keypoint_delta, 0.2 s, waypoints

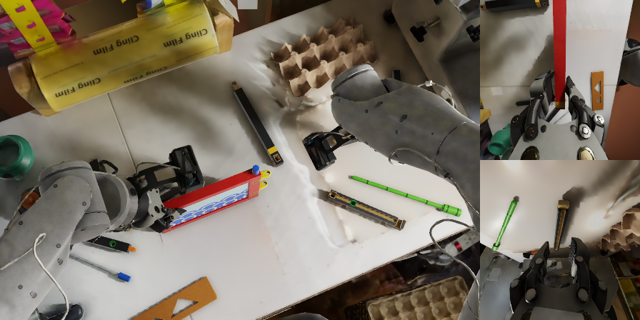R 251 996 385, 22 96 18, -43 -6 90, 39. L -114 912 208, 46 86 19, 37 1 -93, 19. Camera 1063, 0 95 30, 100 0 0

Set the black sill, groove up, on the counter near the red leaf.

R503505505503499490503501500 L500500500493500515506500485
